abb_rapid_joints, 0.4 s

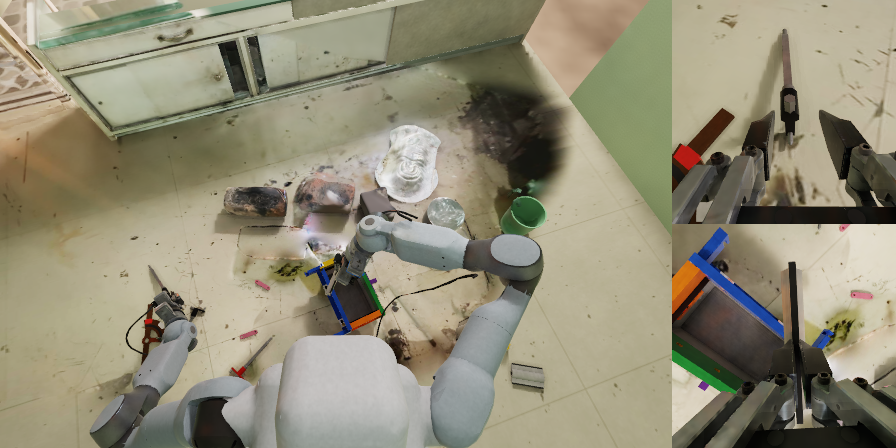R joints 28 57 -83 99 7 10 -53, 386 -9 313, -13 32 -94, 37 89 26, 5. L joints 75 -37 -5 -70 -81 -11 -26, 375 642 78, 59 50 -64, 64 -77 -2, 36. Camera 46 15 1509, 41 -2 -91, 0 -100 2
T_ROB_R: MoveAbsJ [27.9,56.6,-83.3,98.7,6.8,10.2,-53.3], vmax, fine, tool0;
T_ROB_R: g_MoveTo 5.1;
T_ROB_L: MoveAbsJ [75.5,-37.0,-4.8,-69.6,-81.0,-10.7,-26.0], vmax, fine, tool0;
T_ROB_L: g_MoveTo 35.7;

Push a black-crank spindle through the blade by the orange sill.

T_ROB_R: g_MoveTo 0.0;
T_ROB_L: MoveAbsJ [74.7,-37.2,-5.5,-68.7,-82.7,-8.9,-25.7], vmax, fine, tool0;
T_ROB_L: g_MoveTo 35.9;
